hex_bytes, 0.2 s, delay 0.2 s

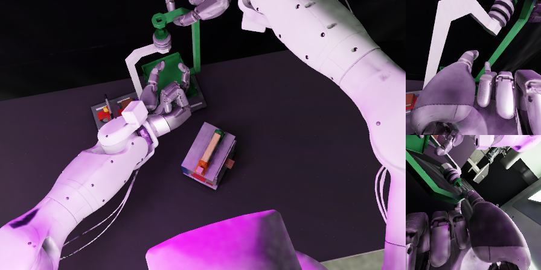R -57 687 462, -67 69 -28, 34 -6 -94, 14, tips -46 -82 197, -44 -103 196, -28 -77 98, -6 -78 91, 12 -85 82. L -72 837 429, 9 -38 92, 97 25 1, 30, tips -47 77 196, -47 116 196, -26 79 99, -6 81 93, 13 87 83. Camera 1059, 0 96 30, 100 0 0

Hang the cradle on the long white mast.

84D7F58507FC7F7807FFF800800800800800800800800800800800800800800800800800800800800800AA1800800800800800800800800800800800800800800800
